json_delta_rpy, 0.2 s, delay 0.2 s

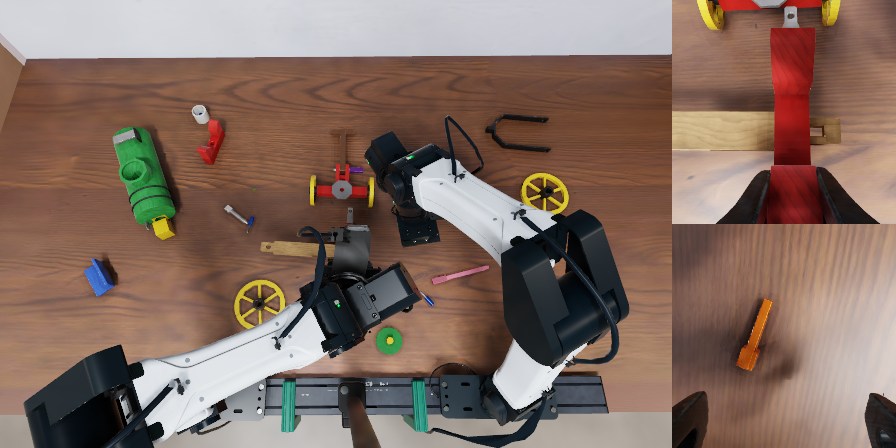R 319 -132 64, 9 -26 -96, -99 -11 -6, 70. L 219 9 121, 61 -4 -79, -7 -100 0, 20. Camera 56 27 794, 34 0 -94, 0 -100 0

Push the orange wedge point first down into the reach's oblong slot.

{"right": {"position": {"x": 3.8, "y": 1.5, "z": -1.2}, "rotation": {"roll": -0.2, "pitch": 0.1, "yaw": -0.1}}, "left": {"position": {"x": 0.0, "y": -0.5, "z": -0.4}, "rotation": {"roll": 0.1, "pitch": 0.2, "yaw": 1.6}, "grip": 0.05}}
